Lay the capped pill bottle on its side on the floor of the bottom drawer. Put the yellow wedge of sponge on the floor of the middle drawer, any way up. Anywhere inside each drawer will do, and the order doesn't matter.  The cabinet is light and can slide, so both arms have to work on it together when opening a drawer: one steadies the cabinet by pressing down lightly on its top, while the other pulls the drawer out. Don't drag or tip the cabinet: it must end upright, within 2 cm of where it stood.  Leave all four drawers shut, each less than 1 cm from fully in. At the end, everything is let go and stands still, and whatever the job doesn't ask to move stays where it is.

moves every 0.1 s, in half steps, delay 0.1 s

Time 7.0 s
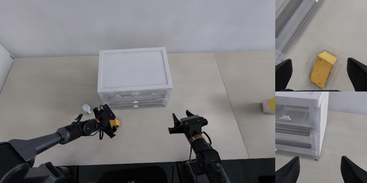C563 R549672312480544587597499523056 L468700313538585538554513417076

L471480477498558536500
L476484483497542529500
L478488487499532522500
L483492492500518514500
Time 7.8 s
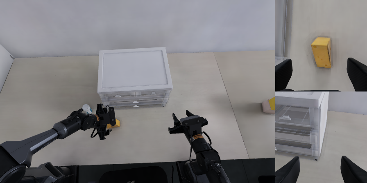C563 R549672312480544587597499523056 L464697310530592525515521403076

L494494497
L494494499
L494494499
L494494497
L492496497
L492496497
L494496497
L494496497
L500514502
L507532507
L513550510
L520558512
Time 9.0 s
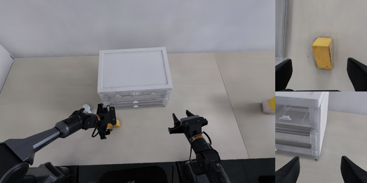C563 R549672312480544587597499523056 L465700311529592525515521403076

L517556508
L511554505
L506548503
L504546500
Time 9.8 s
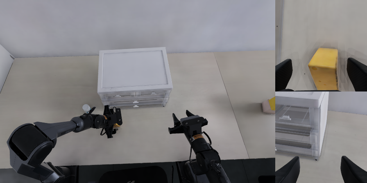C563 R549672312480544587597499523056 L470714315530592525515522404069

L495510491496500500460
L493508491498500500478
L493510491496500500490
L493510491
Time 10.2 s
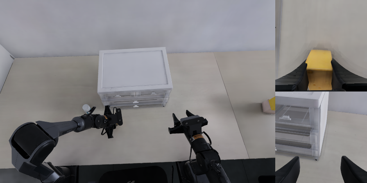C563 R549672312480544587597499523056 L470715315530592525515522404025

L497488488
L502462488496500499500
L508414481498502498506
L513372478502504498500
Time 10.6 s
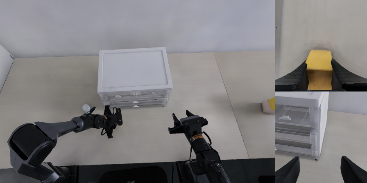C563 R549672312480544587597499523056 L471712315531592525515521403024

L514346480503498496500
L510340483505492495500
R481508506497496506500 L506340499503480490500
R459516513493490511500 L504342514501470488500
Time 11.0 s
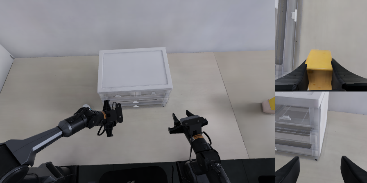C563 R549672313480544587597499523056 L475688313534590528516524404024

R418530524488484520500 L498346532496460484500
R385538532487480524500 L494348547492454481500
R371538534488486520500 L487362570489444479500
R411526527495496507500 L482412553490458487500
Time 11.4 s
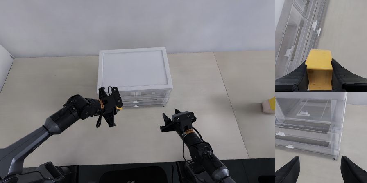C563 R535678316465549580594512533056 L477662320537586535537521409024

R415530529498504500500 L480426565489454489500
R401542528501512492500 L477450594485444490500
R374546526508514487500 L474454630482428486500
R388540520516524484500 L472478632482430486500
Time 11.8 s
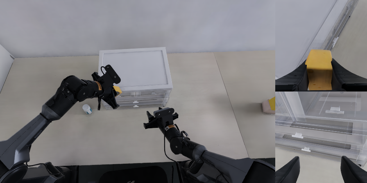C563 R517684320466552578594512533056 L476649333535584541561512422024

R405534516520528481500 L471496621484436488500
R433524508520524483500 L475506588487450492500
R456518503516518486500 L478508563491462493500
R480508500511510491500 L480504533494478497500
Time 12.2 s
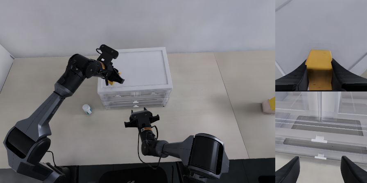C563 R501690323481547586598502521056 L475648352527585545583502445024

R494504499505504493500 L484500514496488499500
L484496504498492500500
L486496500498494500500
L486496500
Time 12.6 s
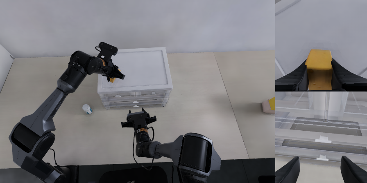C563 R499691323485545588598499518056 L474649355526586545586500450024

L486496500
L486496500
L486496500
L486496500
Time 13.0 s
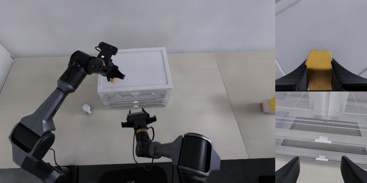C563 R499691323485545588598498518056 L474649355526586545586500450024

L488496499
L492496501
L496496500
L498496500
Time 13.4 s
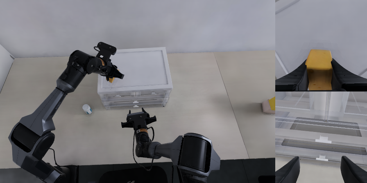C563 R499691323485545588598498518056 L473649355525586544587500451024

L498496500
L498496498
L498496498
L498498498
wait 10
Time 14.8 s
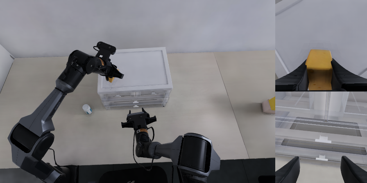C563 R499691323485545588598497518056 L472648355525586545587500451024

hold
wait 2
R500504514 L500514502
R497510529 L500530502
R495514541 L500542502
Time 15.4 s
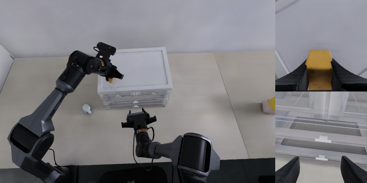C563 R499692323485545588598496518056 L472650355524586544587500451024

R488514548 L502544504
R486506546 L502540504502500500514
R485500540501498506500 L504534503502500500512
R486498536501498506493 L504532503502500500513
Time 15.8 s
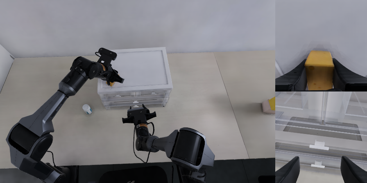C563 R500694330486545588598495518056 L472657355524587544587500452032

R488496532501498506493 L504532501502500498506
R489496524499498506486 L506530501502502498506
R490496515499498504490 L506530501
R489496511499500504460 L504530500
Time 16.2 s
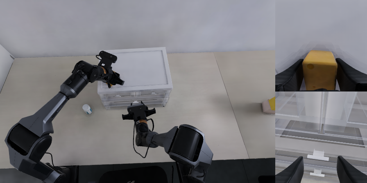C563 R499694334486545588598495518043 L472661355525585546588500452042

R489496507499500504460 L504530498
R495496509500500504471 L501532494494500503500
R493496509500500504471 L501534494493500505500
R496496486500500504471 L501534494493502505500
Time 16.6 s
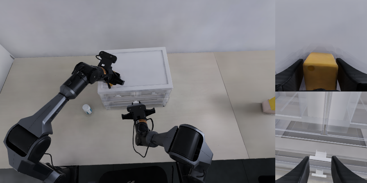C563 R499694334485545588598496518029 L472661356526584548588500452043

R498496464 L499536494493502505500
R500496434 L499538494493502505500
R503496411 L499538492493502505500
R504496401 L501538492491502505500
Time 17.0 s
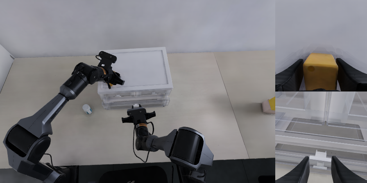C563 R499694328485544588598496518029 L473661356526583549588500452043

R504496401 L501536492491502505500
R504494401 L499534492491502505500
R502494403 L499534492491502505500
R500492421 L499534492491502505500
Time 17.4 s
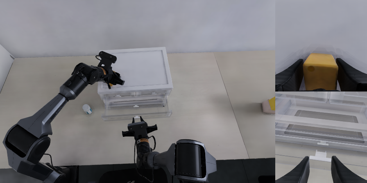C563 R500694311486544589598496518029 L473661356526583549588500452043

R501492439 L501532492491502505500
R500492466 L501530492491502505500
R498492482 L499528492491502505500
R497492492500500504527 L499528492491502505500
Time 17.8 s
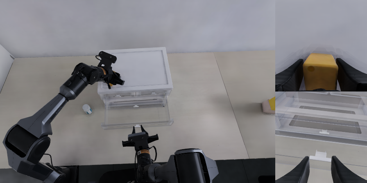C563 R501694302486544589598496518029 L473661356526583549588500452043

R496490497500500504527 L499526492491502505500
R496490497500500504523 L499516492491502505500
R498492496500500504505 L499504492491502505500
R498492496 L501504492491502505477
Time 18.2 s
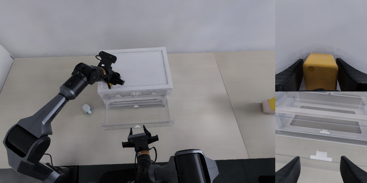C563 R501694301485544589598496518055 L472661356526584548588500452043

R498492498 L501502494493502505477
R498494500 L504502498496502502487
R498494500 L504500500
R498494500 L504480500
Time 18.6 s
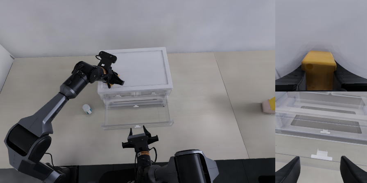C563 R501694301485543589598496519055 L472661355525585546588500452024

R498494500 L506460499
R498494500 L512440470494490503507
R498494500 L519428441492478501500
R498496500 L530454400488466498500
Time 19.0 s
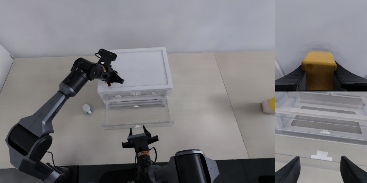C563 R500694301485543589598496519055 L472656353522587543589500455023

L535476377489460493500
L535504375491456489500
L530528383489452491500
L522544417494456497500
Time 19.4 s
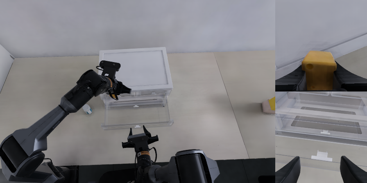C563 R500693301485543589598496519055 L478654334515590541597496475023

L515552446496460500500
L511546472500470504500
L511538489503478506500
L512524499502490504500
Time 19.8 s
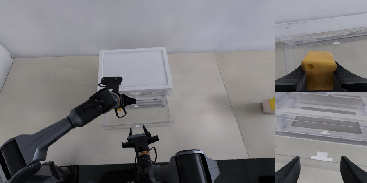C563 R500693301485543589598496519055 L480662324505591541600496496023

L510512501
L508502501
L508500501
L508500501
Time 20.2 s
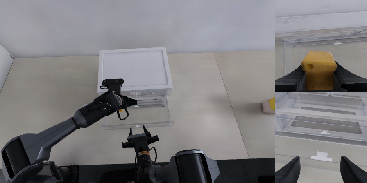C563 R500693301485543589598497519055 L480664324502591541600498499023

L508500501
L506500501
L506500501
L506498499
L504498500
L504498500
L504498501
L504498501
L504498501
L504498501
L504498501
L504498501
L504498500
L502496500
L502498502
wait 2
L506520501502494504500
L510542501503488510500
L519584504506482515500
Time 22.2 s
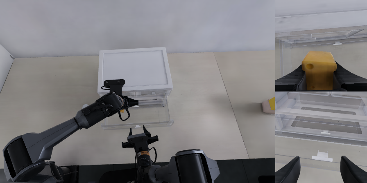C563 R500693301485543589598497519055 L481666324501591542600499500023

L523618503507480521500
L519622504506484519500
L512608502506490515500
L504580501503494510500
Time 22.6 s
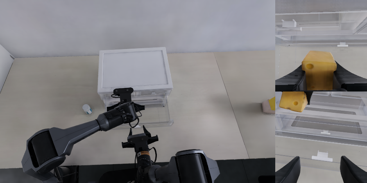C563 R500693301485543589598497519055 L485683324488589545599509509023

L498560500503496506500
L496542497
L494534497
L494522497
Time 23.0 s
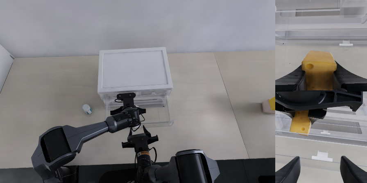C563 R500693301485543589598497518055 L486693325485587546599511511023

L494514497
L494508497498500502529
L492506497498500502529
L491508495498500502517
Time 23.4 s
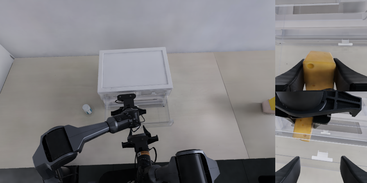C563 R500693301485543589598497518055 L487695325485587546599511511042

L491508495
L493484495
L498458496500500500500
R498498520 L499410492499510492500
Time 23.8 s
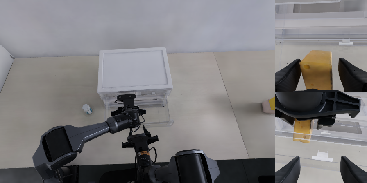C563 R500693301485543589598497518055 L487695325485587546599511511051

R499498540 L499366488498516484500
R494498569 L485340492499534476500
R489498590 L470334500502546469500
R487498602 L456350522513554472507
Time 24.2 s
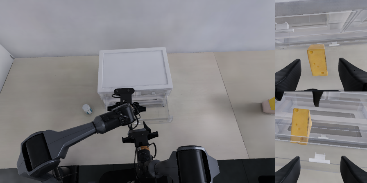C563 R501693308486543589599498516055 L487674324500588548600501498051

R487500606 L455368540521558475507
R486502596500494496500 L455414574532554484515
R487504586499494494500 L455450604541548491512
R488506568499494494500 L457482612544536497512
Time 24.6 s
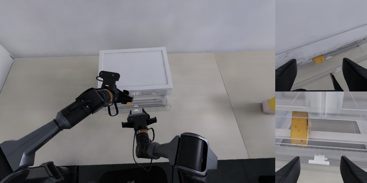C563 R500692325486544589599500515055 L480654333526580554594490468065

R489508554499494494500 L461496610544526499507
R489508544499494494500 L472500584534516500500
R491510539499494494500 L482504563526512499500
R493510527499494494500 L490504533514506500500
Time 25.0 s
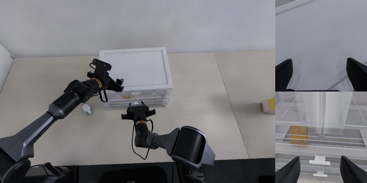C563 R499692334486544589599500515055 L474653350535566566589499454074

R494510517497494494500 L494502515506502499500
R495508491497494494500 L495502505
R498508470499496494500 L494504503
R500530448499496494500 L494504503
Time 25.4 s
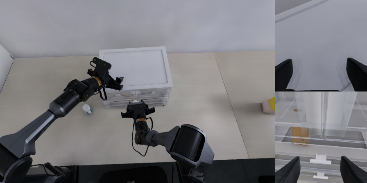C563 R498693335485544589599500516055 L474653352537563568587501451074

R506552431 L494504503
R509574444 L494504503
R513590462 L494502503
R512578480 L494504503
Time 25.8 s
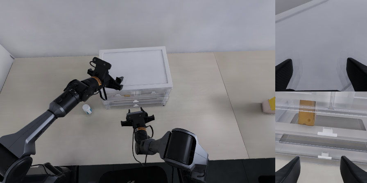C563 R498700326485544588598498518055 L474653353537563568587501451074

R507560489 L494504501
R501534494 L496504500
R501518494 L496504500
R501510496 L496502500
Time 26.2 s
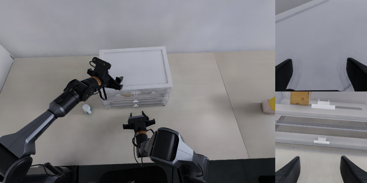C563 R500708325487544589599498516055 L473653353537563568587501451074

R501508496 L496502500
R501510496 L496502500
R501510496 L496502500
R501510496 L496502500
R501510496
R501510496
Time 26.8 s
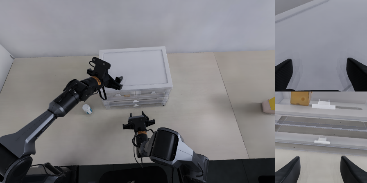C563 R499708325486544589599498516055 L473653353537563568588501452074

R501508496
R503506496
R503506496
R503506496
R501506496
R501506496
R502504498
R502504498
R502504498
R502504498
R502504498
R502504498
R502504500
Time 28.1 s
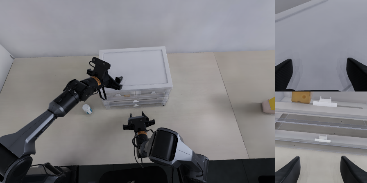C563 R499708324486544589599497517055 L473654353537563568588501452074

hold
hold
hold
hold
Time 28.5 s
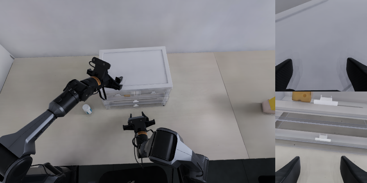C563 R499709324486544588598497518055 L473654353537563568588501452074

R499508522496500500500 L500514500
R495516545492500499500 L500528500
R493518557490500499500 L500540500
R489516560490500499500 L500548500
R488510552494498499495 L500544502
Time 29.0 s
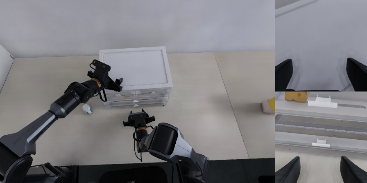C563 R499711330486547587598498517055 L473657352537563568587500452074

R490506546496498499495 L500540502
R492502531498498500486 L500526504
R494500519498498500489 L500522502
R495500511498500500460 L498524500
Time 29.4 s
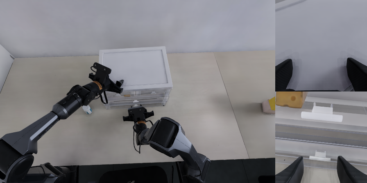C563 R499712336486549586598497518043 L473661353538561569588500452074

R495500507498500500460 L498526498495500505500
R495500507498500500471 L498526496495500505500
R497500506498500500471 L496526497495500505500
R498500486496500500471 L498528496495500505500
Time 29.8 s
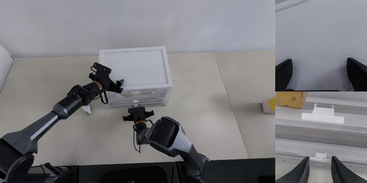C563 R499712337485549586598497518029 L473661353539560570588500452074

R498500464 L498528496495502505500
R502502435492500499490 L496530497495500505500
R503502411490500497490 L496530497493500507500
R504502401488500498490 L495530495493500507500
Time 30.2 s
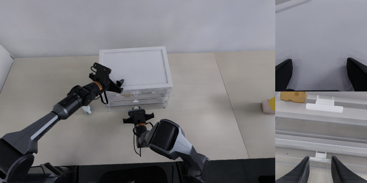C563 R499712331486550585598497518029 L474661353539560570588499452074

R506500399488500498490 L495528495493500507500
R506500399488500498490 L497528494493502507500
R506500399488500498490 L497526494493502507500
R504500401488500498490 L497526494493502507500
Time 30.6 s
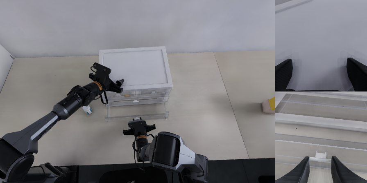C563 R500712315487554583598497517029 L473661354539559570588499452074

R504500403488500498490 L495526495493500507500
R502498421490500499490 L497524494493500507500
R500498437490498499490 L497524494491500505500
R499498462492498499490 L497522494493502507500
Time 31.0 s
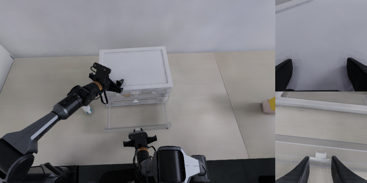C563 R501712302488558581599497517029 L473661354539559570588499452074

R497498476 L497522494493502507500
R496496486496498500527 L497520494493502507500
R497496488498498500527 L497520494493502507500
R497496488498498500523 L495494495493500507500
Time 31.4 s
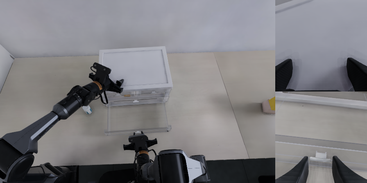C563 R501712298488559580598497518041 L473661354539559570588500452074

R499498490498500500505 L491470495493500507500
R499498494 L447446493504490501500
L406422493520480496500
L365436486535474494500
